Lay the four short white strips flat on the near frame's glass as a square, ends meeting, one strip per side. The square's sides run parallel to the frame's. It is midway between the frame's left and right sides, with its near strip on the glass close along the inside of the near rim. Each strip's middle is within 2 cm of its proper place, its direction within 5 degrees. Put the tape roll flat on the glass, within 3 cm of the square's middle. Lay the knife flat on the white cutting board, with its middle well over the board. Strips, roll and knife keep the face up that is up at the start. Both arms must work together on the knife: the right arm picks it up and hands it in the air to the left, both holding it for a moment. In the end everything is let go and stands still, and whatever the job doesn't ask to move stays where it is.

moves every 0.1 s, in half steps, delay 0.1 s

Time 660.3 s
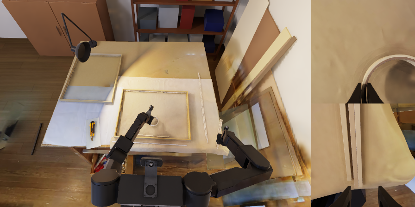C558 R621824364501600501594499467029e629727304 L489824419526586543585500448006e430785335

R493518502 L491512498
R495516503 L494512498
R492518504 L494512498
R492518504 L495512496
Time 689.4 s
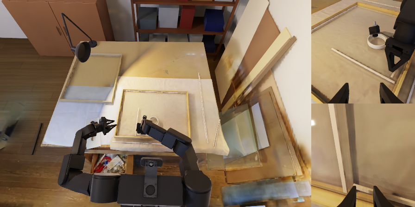C558 R470826387464593500593536492021e548766349 L429786391580535548552500414033e372768296

R557442505508496499507
R564460500507500498500
R537470499506498499500
R537474496506496499500
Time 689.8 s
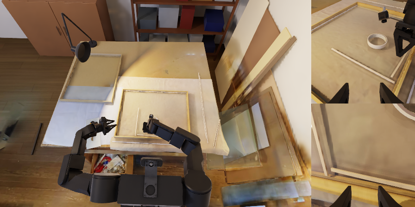C558 R483820387466594502594534490029e560764349 L429786391580535548552500414033e372768296

R547476492504498498500
R538476494
R551482500504500498500
R551480495504500498500
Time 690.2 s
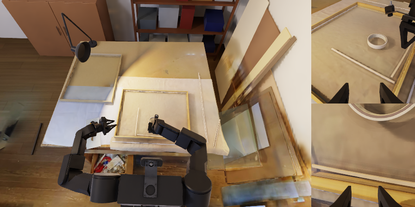C558 R492820386469595503594531489029e568763348 L429786391580535548552500414033e372768296

R536478493
R546484494501500498500
R551484487501500498500
R539484490e537498483
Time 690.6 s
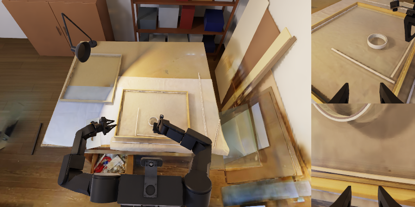C558 R502819385471596504595529487029e576762345 L429786391580535548552500414033e372768296

R546488491503500497500e539498480
R549486490503500497500
R535480495
R553484501504502498500
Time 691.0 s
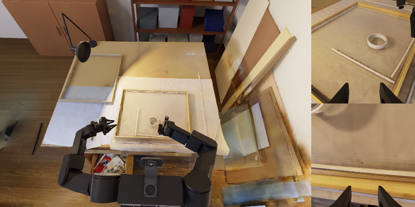C558 R513819382474597502596526485029e584762342 L429786391580535548552500414033e372768296

R555482495504502498500
R539482496
R545484495504500498500
R549482493504500498500
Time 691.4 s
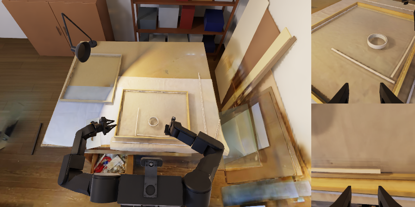C558 R524820381478597503596522482029e592759338 L429786391580535548552500414033e372768296

R537482496
R549486496503502497500
R551484495
R537482496503498500500
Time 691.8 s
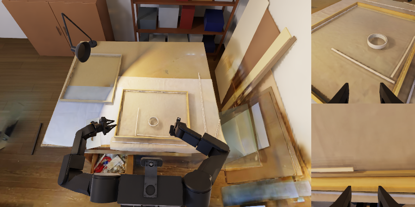C558 R534819380480598503596520480029e598757334 L429786391580535548552500414033e372768296

R551486497503504497500
R549484496504502498500e534490471
R535484495
R548486495503502497500
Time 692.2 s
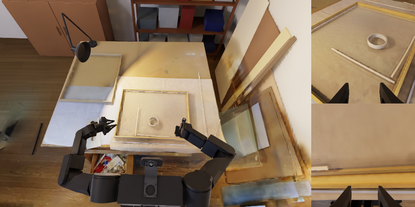C558 R545819378483599503596517478029e605755329 L429786391580535548552500414033e372768296

R549482496501500498500
R538482500
R550484499503502497500
R551486495501502498500
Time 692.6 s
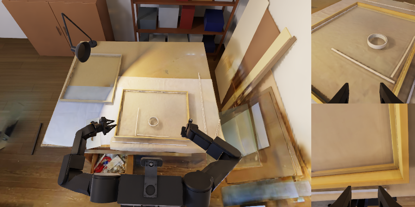C558 R556819377486599503596514476029e611752324 L429786391580535548552500414033e372768296

R539488496
R551488495503504497500
R552486496503502497500
R541488497
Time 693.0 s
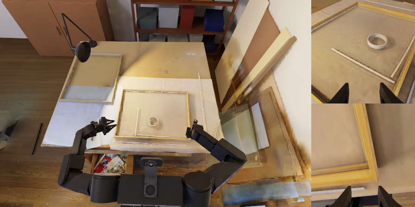C558 R565819375489599503596512474029e615749319 L429786391580535548552500414033e372768296

R551486497501502498500e523488472
R554488497501502498500
R546492501503504497500
R558488501502506494500
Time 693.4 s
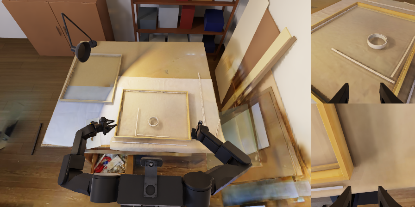C558 R575819373490600502596510472029e620747314 L429786391580535548552500414033e372768296

R559486504503504497500
R547488502
R558490498501506496500
R558490498501504496500
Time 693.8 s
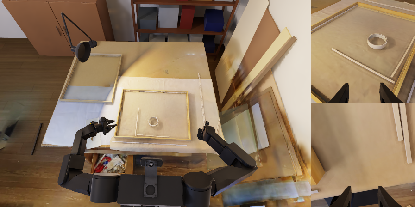C558 R586819372494600502595506470029e623744310 L429786391580535548552500414033e372768296

R545490498
R555490498501506496500
R555490498
R547490499501504498500
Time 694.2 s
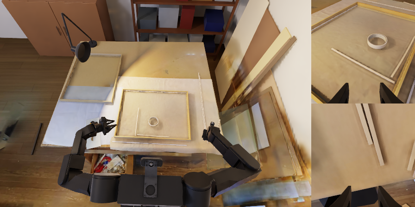C558 R596819370496600501595504468029e626741306 L429786391580535548552500414033e372768296

R560488499501508496500
R554490503501504496500
R546490501
R536506500
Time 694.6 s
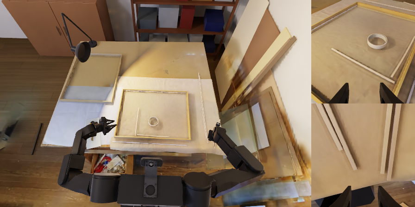C558 R607819369499600500594501465029e627738303 L429786391580535548552500414033e372768296

R519520502
R512526502e494522498
R505512507e496516499
R492510514
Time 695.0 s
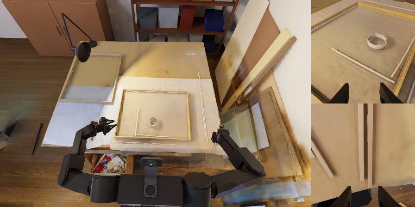C558 R613823367501600499593499464029e628739302 L429786391580535548552500414033e372768296

R483508517
R483512515
R484512510
R487510510
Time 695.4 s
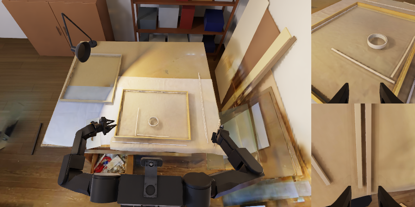C558 R613826367501600499593499463029e627741302 L429786391580535548552500414033e372768296

R486512512
R486512512
R484506510
R484500510
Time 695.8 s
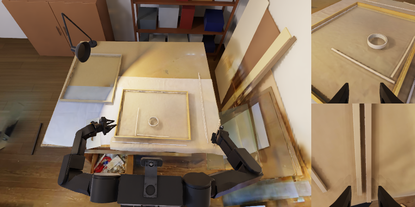C558 R614829367501600500593499463029e627742302 L429786391580535548552500414033e372768296

R486496512
R484496513
R484494513
R483494512
R486494512
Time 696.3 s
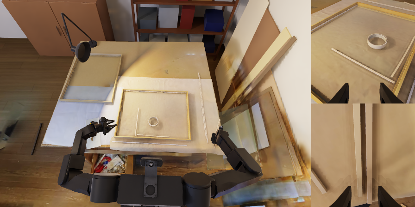C558 R613829367501600499593499463029e626743303 L429786391580535548552500414033e372768296

R490494510
R493496505
R496496505
R496496505
R496496505
R497496503
R497496503
hold
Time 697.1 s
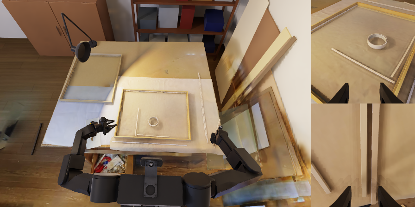C558 R612829368500600500593500464029e626743303 L429786391580535548552500414033e372768296

hold
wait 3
R500502500498502499489
R500504500498502499489
R499506502500500500494
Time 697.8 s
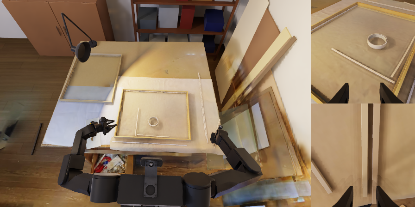C558 R612829368500600500593500464021e626743303 L429786391580535548552500414033e372768296

R500510500
R504512498
R505514497
R508516493
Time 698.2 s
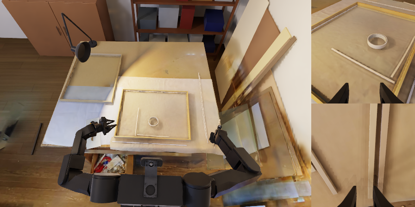C558 R611829369499600501594501465018e626744304 L429786391580535548552500414033e372768296

R509518492
R508518491
R506518492
R508516491
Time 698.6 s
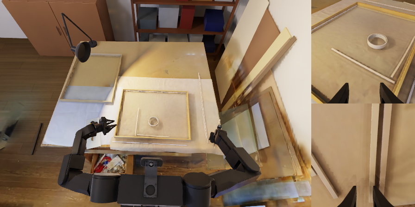C558 R611830370499600502594501465018e625744304 L429786391580535548552500414033e372768296

R509514489
R509514489
R509512489
R509512489
R509512489
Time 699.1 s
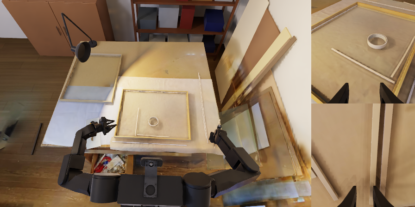C558 R611831370499600502593501465018e625744304 L429786391580535548552500414033e372768296

R507512488
R503510490
R501506493
hold
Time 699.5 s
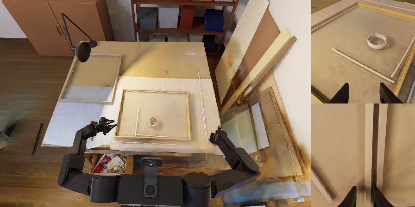C558 R612832369500600501593501464018e625745304 L429786391580535548552500414033e372768296

R501504498
R501508498
R500506500
R498506499
R498506499
R498506499
R498506499
R498506499
R498506499
R498506499
R498506499500500500482
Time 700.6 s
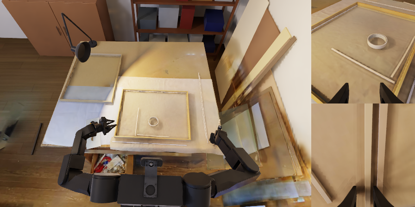C558 R612832369500600500593500464018e625745304 L429786391580535548552500414033e372768296

R498506499500500500482
R498506496500500500493
R498506496
R498506496
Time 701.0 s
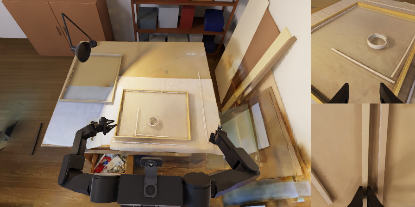C558 R612832369500600501593501464004e625745304 L429786391580535548552500414033e372768296

R498506496
R500506497
R501506496
R499506494
R501506496
R501506496
R501506496
R501506496
R501506496
R501482496
R501460496
R492426507501496498496
R488398521504494498496
R474412546508480493496
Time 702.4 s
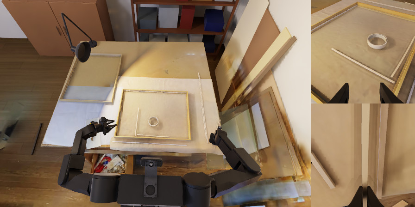C558 R610827367499600497593499463004e626743304 L429786391580535548552500414033e372768296

R461442555508466491496
R444476547501464493496
R431488554501464493496
R436488561503464493496
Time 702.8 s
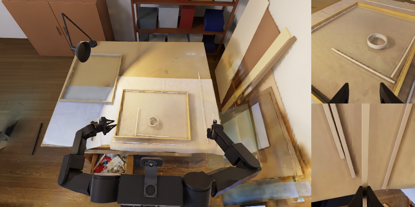C558 R603819374507600497598493483004e624740309 L429786391580535548552500414033e372768296

R444484560503468493496
R456484557505470491496
R456486557505470491496
R452486556505470491496
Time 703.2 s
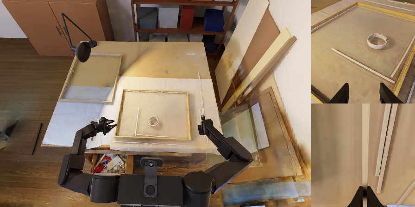C558 R591819384512599500599488508004e618742320 L429786391580535548552500414033e372768296

R451486558506470489496e464480558
R451484558508470491496e464476558
R452480559508468491496
R454484558508468491496
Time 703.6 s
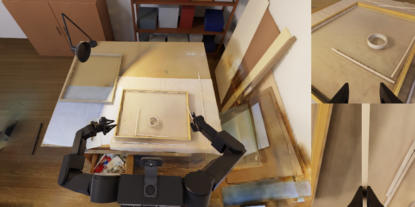C558 R580820393518598504593482531004e611741330 L429786391580535548552500414033e372768296

R452486556508470491496
R452484559508470491496
R454482560509470492496
R455482562509470492496
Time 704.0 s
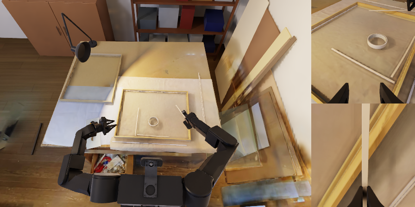C558 R569820402521597512582476551004e602741339 L429786391580535548552500414033e372768296

R455484559509470492496
R454482560512472492496
R452482559511470493496
R455482559511470493496
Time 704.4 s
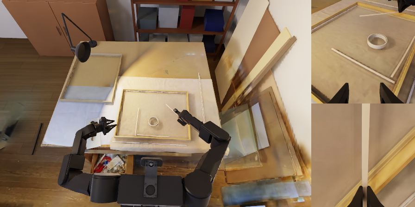C558 R558821411522595521567470568004e593740346 L429786391580535548552500414033e372768296

R458480561512472492496
R457480560511472493496
R455480562512470494496
R455480562512470494496
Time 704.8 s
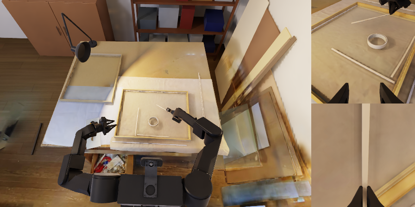C558 R547821420519593531548464580004e583739352 L429786391580535548552500414033e372768296

R460480560512472494496
R458478561513472493496
R458478561512472494496
R457478560514472496496
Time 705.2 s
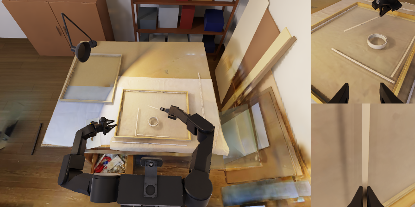C558 R536821429512591541527457586004e572737358 L429786391580535548552500414033e372768296

R461478561514474496496
R482480542510486498496
R490484541510490498496
R486490540510484498496
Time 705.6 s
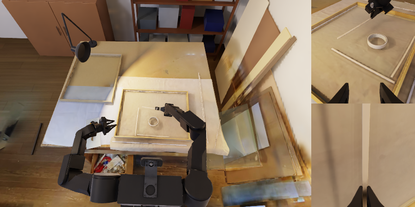C558 R526821437504588547512452587004e560736361 L429786391580535548552500414033e372768296

R490490541509486495496
R485494529507492498496
R495500522
R509504518
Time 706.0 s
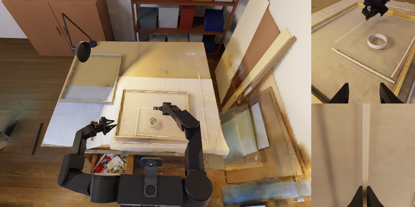C558 R522823441501586551504449586004e552736362 L429786391580535548552500414033e372768296

R510508513
R505514507
R500516503
R499512504
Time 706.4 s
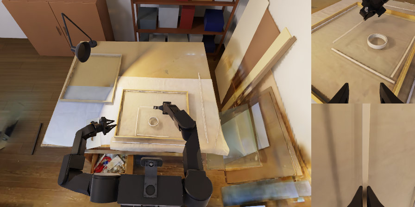C558 R522824444501585552504448585004e547738362 L429786391580535548552500414033e372768296

R502508507
R506504505
R507500503
R509498502
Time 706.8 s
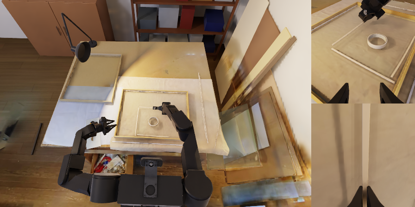C558 R521826444502585552504448585004e543739361 L429786391580535548552500414033e372768296

R509498502
R506498502
R506498502
R506498502
R506498502
R504498501
hold
R502500501
R502502501
R500506500
R501510498
R501514496
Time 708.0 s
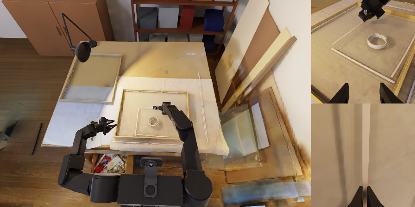C558 R523826445502585553504447585004e543739361 L429786391580535548552500414033e372768296

R495516493
R491514492
R489512494
R488510496
